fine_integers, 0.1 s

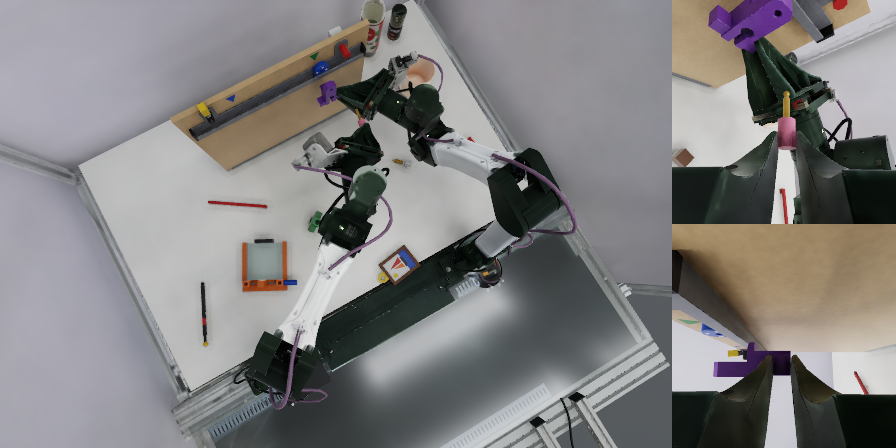R 500 -150 226, 88 47 1, 1 0 -100, 14. L 387 -134 268, 92 -36 -17, -7 -57 82, 14. Camera 166 55 958, 10 -6 -99, -49 -87 1
49991,-15039,22647,-13968,8363,-8416,1373,38735,-13413,26786,18462,5768,12627,1439

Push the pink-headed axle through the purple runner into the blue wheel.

49986,-15036,22644,-13970,8362,-8417,0,41123,-11186,28971,17609,7261,13193,0
